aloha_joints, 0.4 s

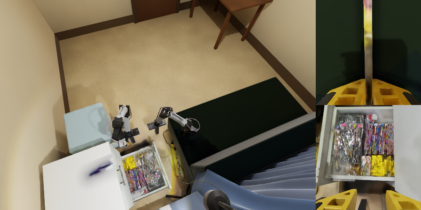R joints -26 63 94 -90 -15 -22, 199 -209 525, 57 1 -82, 1 -100 -1, 30. L joints 43 102 79 -69 -17 -96, 198 414 293, -22 19 -96, 65 76 0, 5. Camera 609 -64 1914, -43 17 -89, 36 93 0
[0.754, 1.787, 1.379, -1.203, -0.288, -1.681, 0.05, -0.450, 1.092, 1.643, -1.565, -0.253, -0.376, 0.32]

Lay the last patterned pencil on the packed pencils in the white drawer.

[0.593, 1.787, 1.572, -1.434, -0.298, -1.716, 0.00, -0.450, 1.092, 1.643, -1.565, -0.253, -0.376, 0.32]
